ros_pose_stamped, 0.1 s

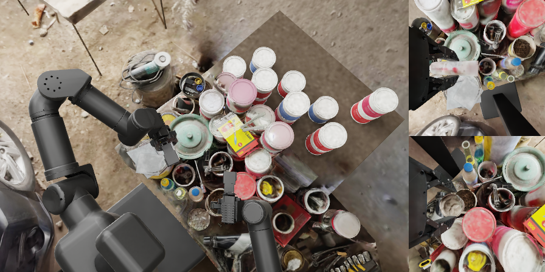R 357 -94 215, 2 3 -100, 76 -65 -1, 76. L 309 245 249, -3 -7 -100, -98 21 1, 45. Camera 291 -26 1540, 12 16 -98, 80 -61 0
right_pose: {position: {x: 0.3568, y: -0.0940, z: 0.2154}, orientation: {x: -0.909, y: -0.417, z: -0.013, w: 0.009}}
right_gripper: {position: 0.0758}
left_pose: {position: {x: 0.3088, y: 0.2449, z: 0.2492}, orientation: {x: 0.627, y: -0.778, z: 0.019, w: 0.032}}
left_gripper: {position: 0.0454}

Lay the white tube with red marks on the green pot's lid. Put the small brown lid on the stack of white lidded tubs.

right_pose: {position: {x: 0.3737, y: -0.1064, z: 0.2284}, orientation: {x: -0.902, y: -0.432, z: -0.016, w: 0.006}}
right_gripper: {position: 0.0600}
left_pose: {position: {x: 0.3395, y: 0.2437, z: 0.2490}, orientation: {x: 0.666, y: -0.745, z: 0.024, w: 0.025}}
left_gripper: {position: 0.0254}
